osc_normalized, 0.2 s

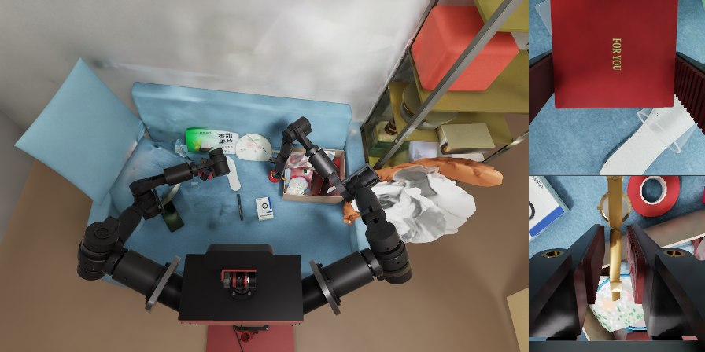R 512 -139 159, 4 4 -100, 91 -42 2, 17. L 564 220 103, 27 24 -93, 88 -45 14, 76. Camera -178 -43 1491, 46 -1 -89, 0 -100 2

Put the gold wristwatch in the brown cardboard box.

[0.157, -0.265, 0.048, 0.011, -0.003, 0.215, 0.96, 0.000, 0.000, 0.000, 0.000, 0.000, 0.000, -0.37]
